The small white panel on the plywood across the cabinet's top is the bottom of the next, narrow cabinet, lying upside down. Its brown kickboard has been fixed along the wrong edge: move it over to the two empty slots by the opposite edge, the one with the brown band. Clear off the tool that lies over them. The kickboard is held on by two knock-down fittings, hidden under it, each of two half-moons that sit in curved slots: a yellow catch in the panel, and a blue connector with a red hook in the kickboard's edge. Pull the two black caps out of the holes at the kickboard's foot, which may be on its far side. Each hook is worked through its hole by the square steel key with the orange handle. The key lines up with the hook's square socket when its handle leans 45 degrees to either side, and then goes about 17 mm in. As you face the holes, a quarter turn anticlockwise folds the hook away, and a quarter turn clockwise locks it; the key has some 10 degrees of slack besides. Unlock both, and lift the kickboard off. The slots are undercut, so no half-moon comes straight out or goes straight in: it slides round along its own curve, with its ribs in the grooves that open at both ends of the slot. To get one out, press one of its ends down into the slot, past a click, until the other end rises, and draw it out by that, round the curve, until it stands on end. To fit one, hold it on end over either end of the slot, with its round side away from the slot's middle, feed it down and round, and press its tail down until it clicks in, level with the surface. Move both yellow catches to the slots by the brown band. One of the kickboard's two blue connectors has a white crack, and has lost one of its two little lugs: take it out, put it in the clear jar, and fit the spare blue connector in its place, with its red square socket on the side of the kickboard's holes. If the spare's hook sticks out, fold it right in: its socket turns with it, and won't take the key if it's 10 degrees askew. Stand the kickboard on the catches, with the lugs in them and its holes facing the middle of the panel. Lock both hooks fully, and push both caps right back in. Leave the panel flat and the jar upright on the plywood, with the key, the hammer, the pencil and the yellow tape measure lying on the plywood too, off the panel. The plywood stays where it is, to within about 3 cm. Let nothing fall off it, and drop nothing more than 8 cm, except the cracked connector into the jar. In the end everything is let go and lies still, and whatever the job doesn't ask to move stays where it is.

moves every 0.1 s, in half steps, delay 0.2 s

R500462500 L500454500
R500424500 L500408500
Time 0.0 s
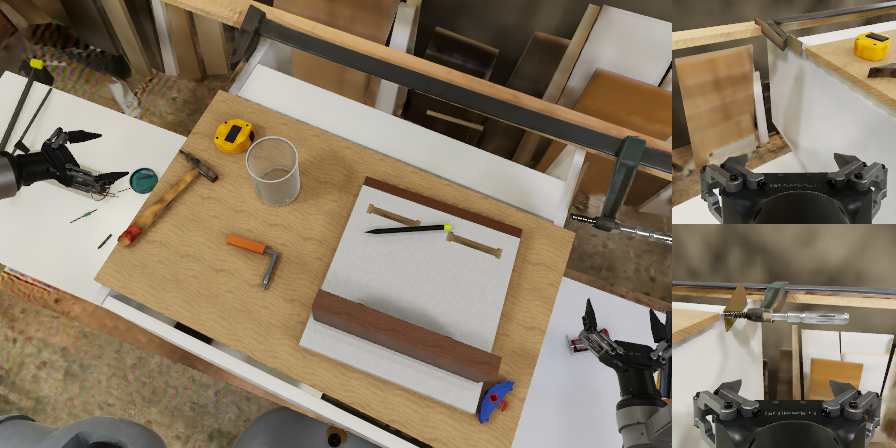C568 R622710299517528594598501482102e586713145 L396706370566556551562499421102e355687246

R503392501e553452507 L502380504
R501394502e572416490 L500388500e482436519
R502400499 L498388501e481424515
R502402499 L495390502
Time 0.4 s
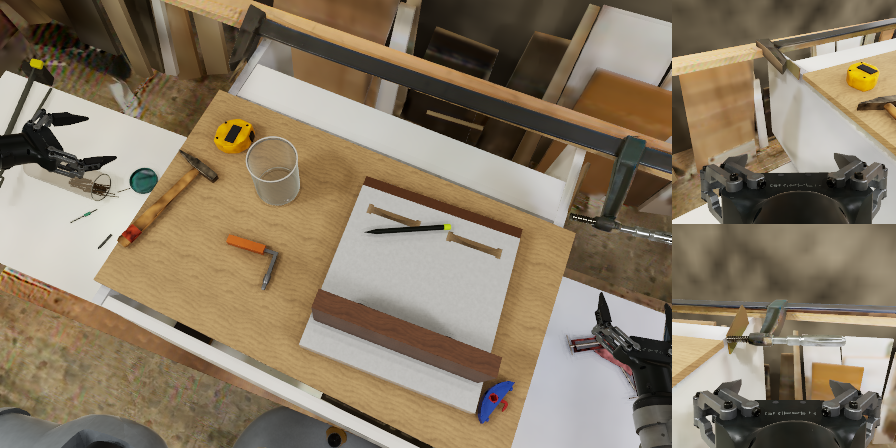C568 R622694299516529594598503482102e593707146 L397685369566555551561499421102e354680249

R503422501e547416492 L498436501
R503448501e533432490 L495484504
R500472500 L495504502e494476487
R499478498 L498500501e493472485
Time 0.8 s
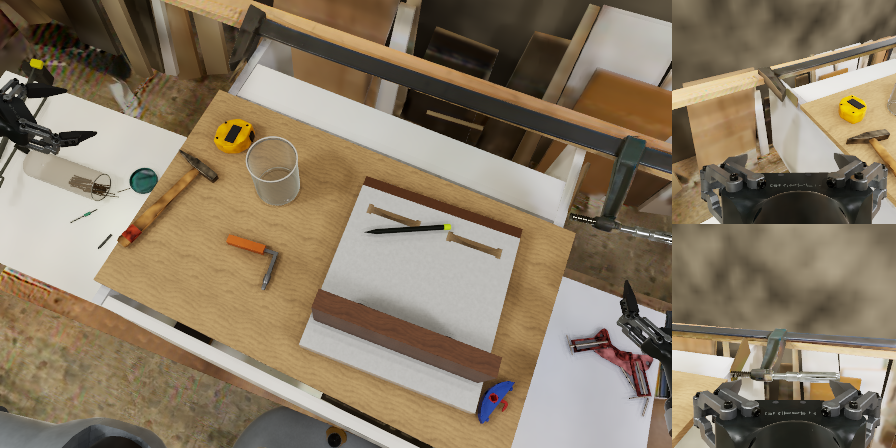C568 R622679299516528595598501483102e603692144 L397672370566556551561500421102e351668250

R499480498e512456488 L496504500
R500480500e515444485
R502486499 L502494499
R500488500 Le495472489
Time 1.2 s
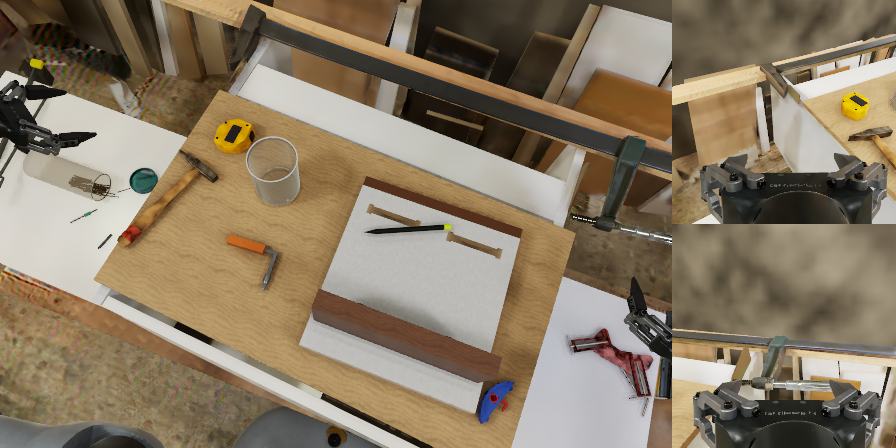C568 R622674299516528595598501483102e605685143 L396672370566556551562499421102e350664249

R502484499e507464492 Le493468485
R502488499e507458490
R503498501
R502504499
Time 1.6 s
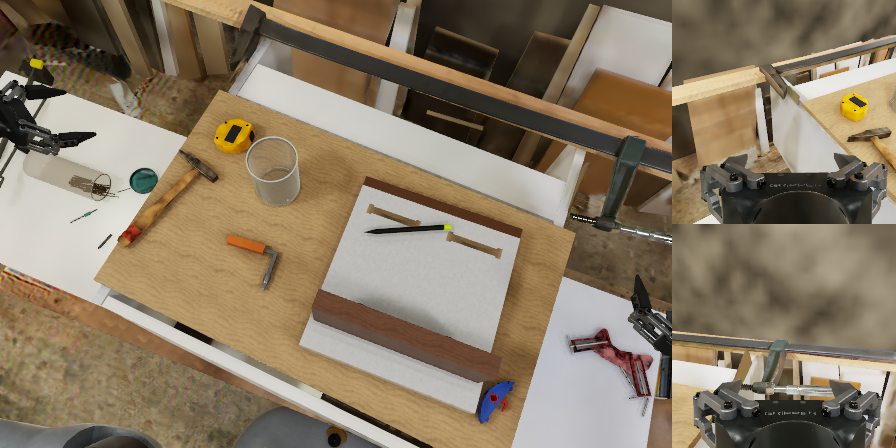C568 R621671299516528595598501483102e607679141 L396672370566556551562499421102e350662247

hold
hold
hold
hold
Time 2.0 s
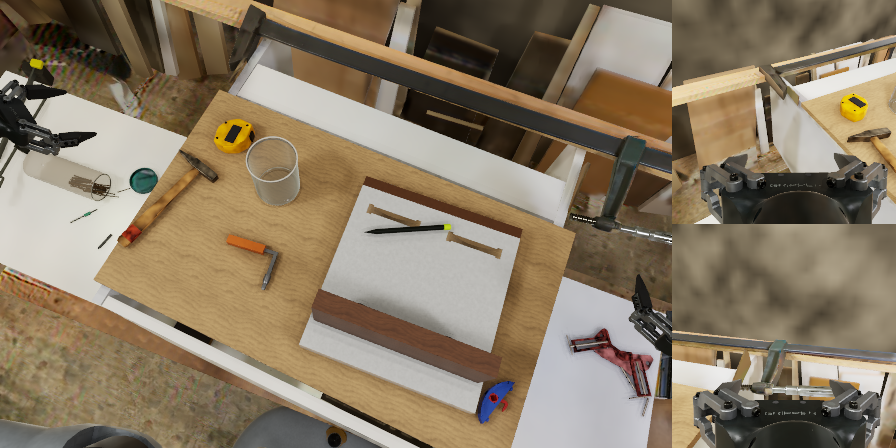C568 R621672299517528594598501483102e607676141 L396672370566556551562499421102e350662247

hold
hold
R497498503500498500500e503496501
R484494509500492500500e507488506
